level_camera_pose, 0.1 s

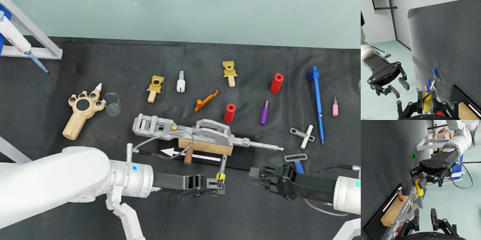R 142 772 269, -89 33 31, -28 -94 18, 20. L 65 801 256, 90 44 3, -44 89 10, 14. Camera 955, 0 89 45, 100 0 0
R535693317411533531472406518020 L516700314590544503456589510014

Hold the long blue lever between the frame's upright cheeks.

R539694320413531539479406529020 L513704319584553507446584511000
